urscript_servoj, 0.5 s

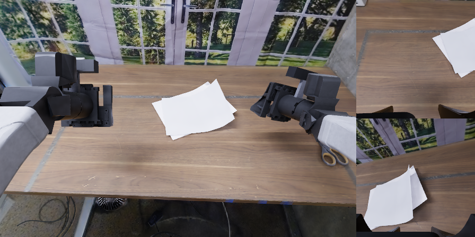R joints -7 88 58 2 -25 10, 438 -223 162, 85 33 -42, 18 -92 -35, 50. L joints 0 72 70 -42 0 0, 332 254 212, 73 1 -69, 2 -100 1, 74. Camera -46 19 629, 69 3 -73, 3 -100 -1
servoj([-0.1229, 1.5312, 1.0192, 0.0296, -0.4397, 0.1795]) # right
rq_move(81) # right
servoj([0.0068, 1.2550, 1.2216, -0.7243, 0.0018, -0.0073]) # left
rq_move(0) # left

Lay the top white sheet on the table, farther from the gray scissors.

servoj([-0.0966, 1.8450, 0.9921, 0.3673, -0.6001, 0.3709]) # right
rq_move(82) # right
